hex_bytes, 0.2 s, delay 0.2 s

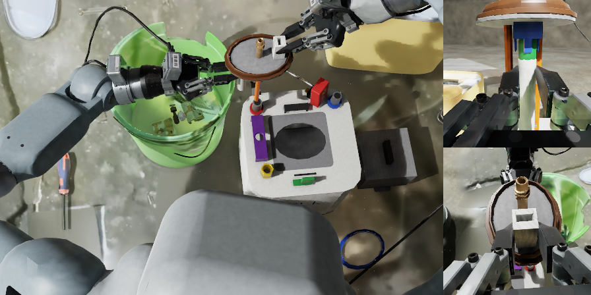R 107 891 499, -76 64 -9, -10 2 99, 22. L 33 974 489, 99 -15 6, 6 -2 -100, 16. Camera 1450, 0 95 32, 100 0 0

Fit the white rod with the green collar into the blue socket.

800800800800800800FFF7D88037F2800800800FFF
